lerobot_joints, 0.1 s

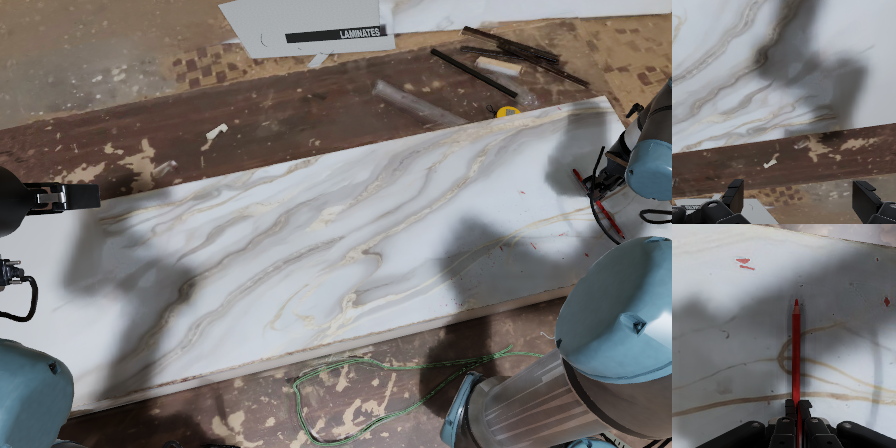R joints 54 -83 113 -120 -90 -54, 476 -491 124, 0 0 -100, -31 95 0, 6. L joints 72 -126 112 -104 -82 -15, 377 360 422, 49 -1 -87, 2 100 0, 88. Camera 76 25 934, 42 -1 -91, -7 -100 -2
{"right_j1.pos": 53.8, "right_j2.pos": -82.7, "right_j3.pos": 112.7, "right_j4.pos": -120.2, "right_j5.pos": -90.3, "right_j6.pos": -54.4, "right_grip.pos": 6, "left_j1.pos": 71.8, "left_j2.pos": -126.5, "left_j3.pos": 111.7, "left_j4.pos": -103.8, "left_j5.pos": -81.9, "left_j6.pos": -14.8, "left_grip.pos": 100}

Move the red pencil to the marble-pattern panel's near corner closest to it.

{"right_j1.pos": 53.8, "right_j2.pos": -82.7, "right_j3.pos": 112.7, "right_j4.pos": -120.2, "right_j5.pos": -90.3, "right_j6.pos": -54.4, "right_grip.pos": 52, "left_j1.pos": 71.8, "left_j2.pos": -126.5, "left_j3.pos": 111.7, "left_j4.pos": -103.8, "left_j5.pos": -81.9, "left_j6.pos": -14.8, "left_grip.pos": 100}
